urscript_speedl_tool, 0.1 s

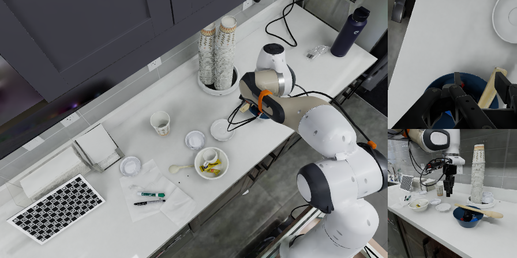R 226 1066 615, -2 99 -10, -88 3 47, 46. Camera 1241, -4 90 44, 100 5 0

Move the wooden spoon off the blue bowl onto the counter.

speedl(in_tool([-0.142, 0.024, 0.014, -0.06, -0.12, 0.40]), a=5)
rq_move(120)
